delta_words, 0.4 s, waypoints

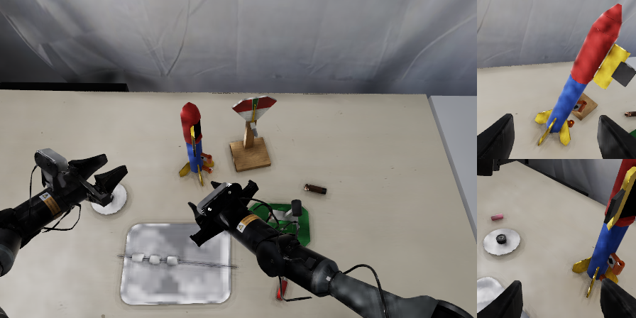R -38 706 296, -61 45 64, 70 -6 71, 57. L -237 691 357, 64 26 73, 77 -33 -55, 60. Camera 926, 4 88 48, 100 -4 0

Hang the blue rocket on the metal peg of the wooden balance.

R left 20 down 57 away 114 tipaway 17 cw 22 tipleft 16 open 1 L right 0 tipaway 0 open 1
